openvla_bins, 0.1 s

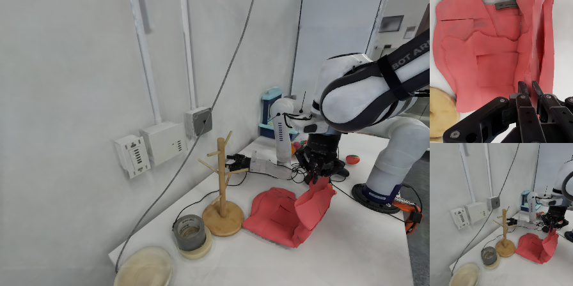R 307 112 545, 6 89 45, 70 29 -65, 9. Camera 581, -5 -89 -45

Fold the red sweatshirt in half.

122 130 137 128 128 128 0
